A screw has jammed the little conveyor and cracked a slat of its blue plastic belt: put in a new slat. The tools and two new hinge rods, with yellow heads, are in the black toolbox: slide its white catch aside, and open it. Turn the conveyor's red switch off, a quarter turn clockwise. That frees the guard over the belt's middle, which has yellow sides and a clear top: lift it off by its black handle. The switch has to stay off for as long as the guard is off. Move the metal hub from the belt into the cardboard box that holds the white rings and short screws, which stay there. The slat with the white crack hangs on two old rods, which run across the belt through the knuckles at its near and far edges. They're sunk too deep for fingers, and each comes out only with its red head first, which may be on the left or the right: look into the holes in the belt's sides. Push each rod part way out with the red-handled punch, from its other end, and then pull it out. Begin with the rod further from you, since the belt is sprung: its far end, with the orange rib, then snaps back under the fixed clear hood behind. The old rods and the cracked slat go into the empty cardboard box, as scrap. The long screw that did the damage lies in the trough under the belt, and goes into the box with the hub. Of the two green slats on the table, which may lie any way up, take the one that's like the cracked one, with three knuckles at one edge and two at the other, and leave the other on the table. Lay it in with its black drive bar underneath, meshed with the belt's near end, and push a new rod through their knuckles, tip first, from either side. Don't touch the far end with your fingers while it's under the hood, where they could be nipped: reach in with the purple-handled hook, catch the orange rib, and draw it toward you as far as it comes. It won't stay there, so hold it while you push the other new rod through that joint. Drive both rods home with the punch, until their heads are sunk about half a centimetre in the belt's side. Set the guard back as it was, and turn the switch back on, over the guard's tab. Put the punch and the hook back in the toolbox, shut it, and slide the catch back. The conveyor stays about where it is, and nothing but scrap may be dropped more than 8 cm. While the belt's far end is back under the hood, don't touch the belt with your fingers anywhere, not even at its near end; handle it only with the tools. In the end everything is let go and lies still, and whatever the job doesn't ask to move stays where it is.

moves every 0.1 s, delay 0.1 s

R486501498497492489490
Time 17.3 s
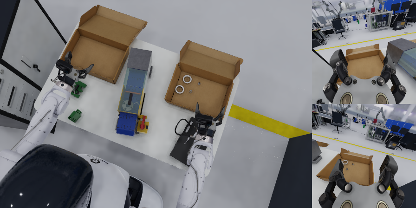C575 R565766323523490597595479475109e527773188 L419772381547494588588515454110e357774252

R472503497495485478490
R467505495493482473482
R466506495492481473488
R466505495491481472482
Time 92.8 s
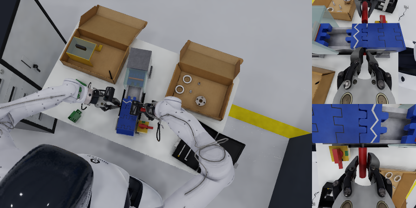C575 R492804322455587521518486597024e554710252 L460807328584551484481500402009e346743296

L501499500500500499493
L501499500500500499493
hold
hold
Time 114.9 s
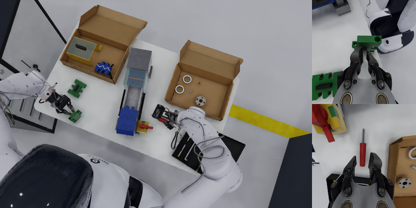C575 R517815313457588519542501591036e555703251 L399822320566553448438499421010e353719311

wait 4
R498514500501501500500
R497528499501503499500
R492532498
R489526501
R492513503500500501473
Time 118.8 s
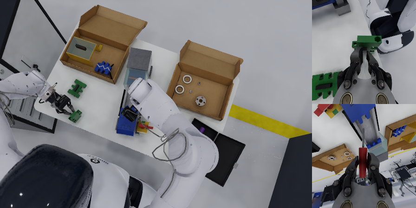C575 R487774334491596527419477554023e528674262 L399822320566553448438499421010e353719311

R475505516508476488490
R480514512507480490490
R487521507505484491490
R495536503503489493490
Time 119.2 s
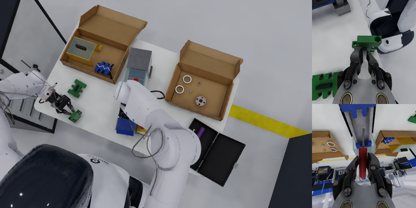C575 R477777340496594535404487524023e517674266 L399822320566553448438499421010e353719311

R499546501502491495490
R502533498500495498490
R502512498e504510503
R501499502
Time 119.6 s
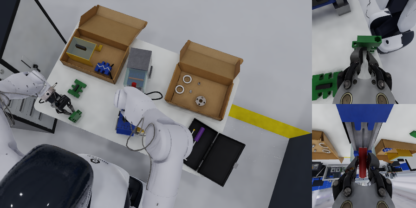C575 R477790340497593537401492513023e513681270 L399822320566553448438499421010e353719311

hold
hold
R501499502
R501499502
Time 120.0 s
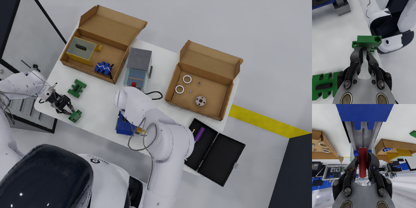C575 R476790340497593537401492513023e514681270 L399822320566553448438499421010e353719311

hold
hold
hold
R500503499498499500490
R499506497496498500490
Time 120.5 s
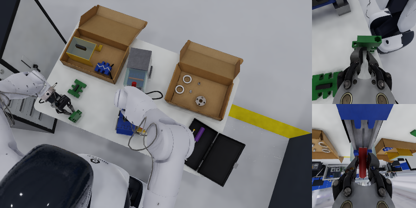C575 R477790340497593537401492513023e514681270 L399822320566553448438499421010e353719311

R498508497495497500490
R498508497495496501490
R499508498495496501490
R500508498494497500490
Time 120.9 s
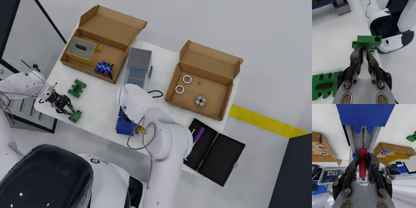C575 R476793339494595530401491509023e513683271 L399822320566553448438499421010e353719311

R499507497496498500490
R499505497e504506501
R499505495498500500490e506505501
R498504494
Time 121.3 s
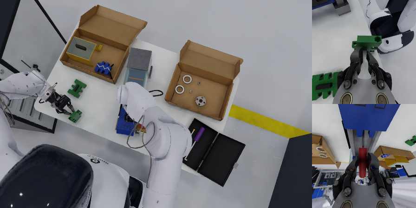C575 R476795338493597525401491507023e513685272 L399822320566553448438499421010e353719311

R498503496
R499503496498500500490
R499503495
R499503496
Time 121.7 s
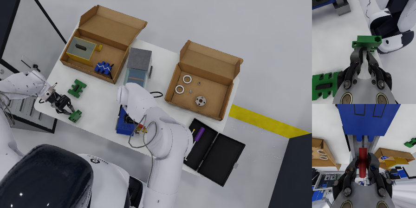C575 R476796337493597523401491508023e514686272 L399822320566553448438499421010e353719311

R498503494
R498503494
R499501497
Re505502500
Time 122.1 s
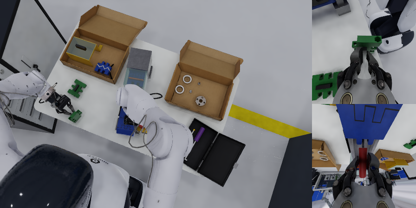C575 R475797335493597523401491508023e514686272 L399822320566553448438499421010e353719311

R499500499500505501490e505504500
R497501499500510501490
R496501498500506500490
R497500499
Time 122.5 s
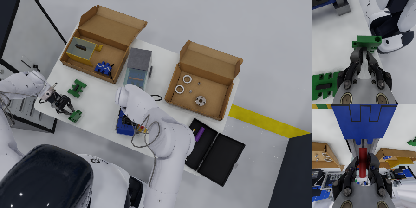C575 R475797335495597523402491516023e515687272 L399822320566553448438499421010e353719311

R498500499
R498500499
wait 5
R499500499
R498500499
R498501499
R499502500
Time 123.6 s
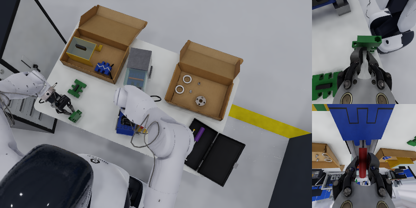C575 R474797335495597523402491516023e515687272 L399822320566553448438499421010e353719311

R500503500
R500504501
R500503501
R500502500
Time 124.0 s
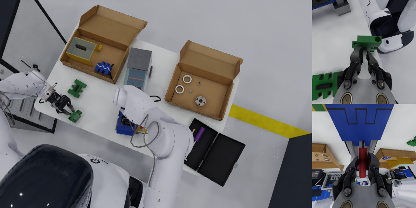C575 R474798335495597523402491516023e515688272 L399822320566553448438499421010e353719311

R501500502502500500490
R502499505505500499490
R502498506506501499490
R502497506506501498490
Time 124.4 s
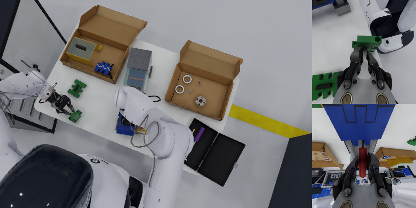C575 R474798336496596527402491515023e515688272 L399822320566553448438499421010e353719311

R502496507506500498490
R502496507507500498490
R502496507507500498490e507503499
R502497506507500499490e507503499
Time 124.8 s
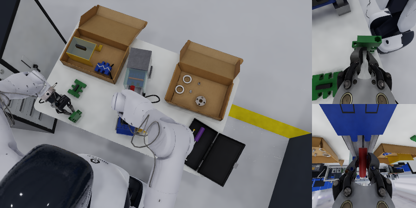C575 R474796338499593536401493515023e515687272 L399822320566553448438499421010e353719311

R502498506507500499490
R503499504506500498490
R503498505507501498490
R503499505507501498490
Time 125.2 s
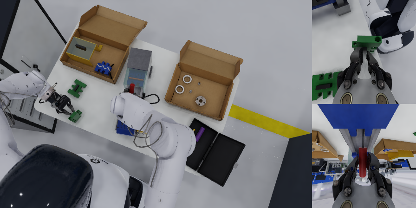C575 R474795341501589546401494514023e517688272 L399822320566553448438499421010e353719311

R502500502503500499490
R502501500
R502500500
R502500501
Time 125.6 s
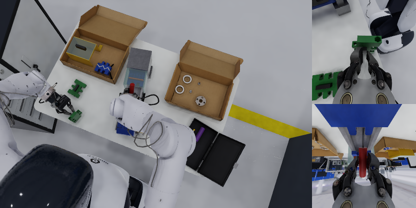C575 R474795341502587549401495514023e517688272 L399822320566553448438499421010e353719311

R502500501
R502500502
R502500501
hold
hold
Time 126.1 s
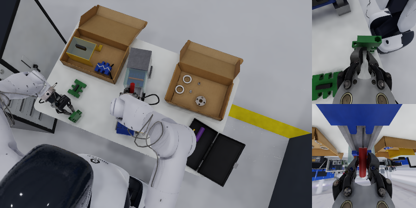C575 R475794342502587550401495514023e517688272 L399822320566553448438499421010e352719311

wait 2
L500495500
L500490500
L501478501
L503469501
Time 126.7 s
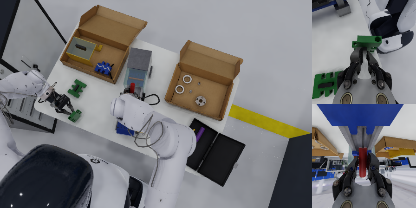C575 R475795342502587550401495514023e517688272 L399819320566554448438499421010e351716310

L513473509499491507492
L522482514499482514492
L529486515498480515492e482480487
L531490515497481515492
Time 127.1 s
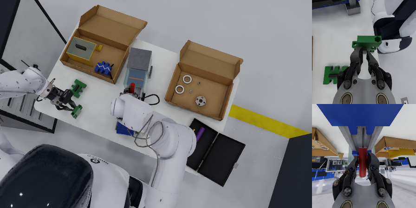C575 R475795341502587550401495514023e517689272 L404812325565563459454489412010e345707307

L532492516498481515492
L530493515498481515492
L529493514498481516492
L527495514498481517492
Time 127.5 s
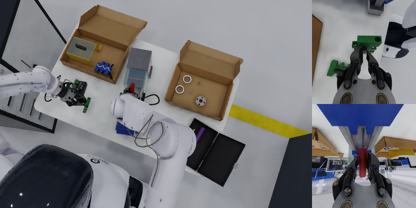C575 R475795341502587550401495514023e517689272 L415810332559577475487479403010e346700307

L532495516498482517492
L536495519497482517492
L536496519498481516492
L533497519499481516492
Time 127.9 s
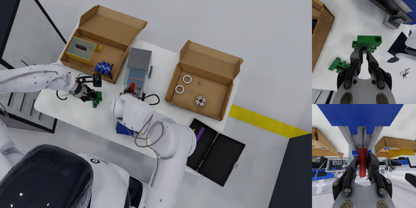C575 R475795341502587550401495514023e517689272 L427809339543589487522476405010e361692313

L527500513498481517492
L525500511498481517492
L526504508498481516492
L529507508498481516492e545515507
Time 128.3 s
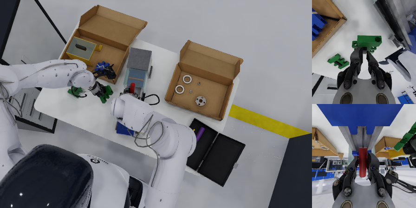C575 R475795341502587550401495514023e517689272 L437809344522597494554483418010e378690317

L519506504499489509492e526513504
L509502501500497501492
hold
hold
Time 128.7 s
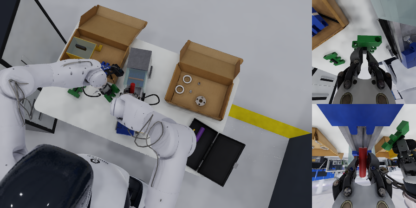C575 R475795341502587550401495514023e517689272 L443810346512599495566488426010e388693319

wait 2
R498498502502503500490
R496497503503505500490
R491500502500503501490
R489502501
R490504501498501501490
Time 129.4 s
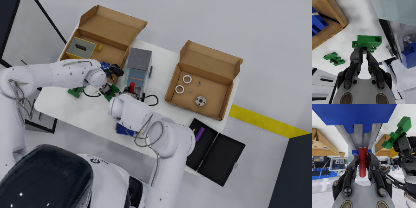C575 R474794342504586551402494518023e516690273 L443810346512599495566488426010e387693319

R490506500497502501490
R493506496497501502490e491499502
R494505492496500502490e494496500
R500502492496500500490
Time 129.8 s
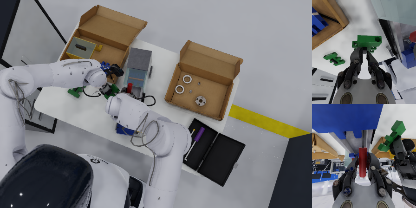C575 R471797341503588547402492520023e514691274 L443810346512599495566488426010e387693319

R499500494
R500500494498500501490
R500500493497500501490
R500498497
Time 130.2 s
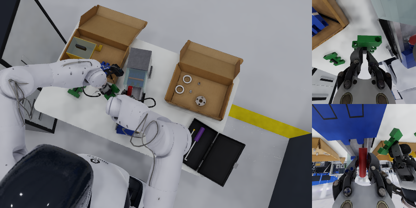C575 R471798338502590543402493520023e514690273 L443810346512599495566488426010e387693319

R499498499
R501498500
R503498500500499500490
R504498500
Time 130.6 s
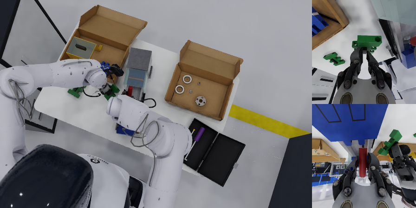C575 R471798338502591542402493520023e514690273 L443810346512599495566488426010e387693319

R505499500501498500490
R506498502
R508498503502498499490
R508497505503498499490
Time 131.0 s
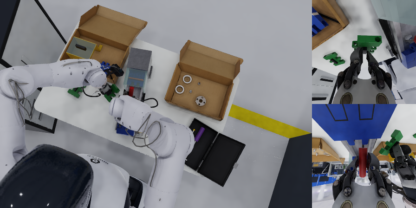C575 R473798338501590543402492518023e516689273 L443810346512599495566488426010e387693319

R507498504503498499490
R505497503
R502498501
R500498501
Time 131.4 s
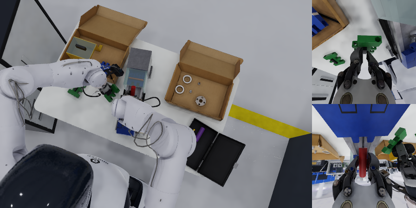C575 R475797339501589546401493515023e517688272 L443810346512599495566488426010e387693319

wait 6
R500497500499500500490
R499495500
R499493500499500500490
R498493500
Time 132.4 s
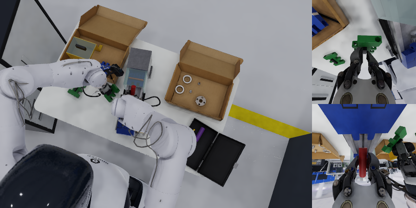C575 R475796339501589545401493515023e517687272 L443810346512599495566488426010e387693319

R502495500499499501490
R507498499499498501490
R507501500
R504503500
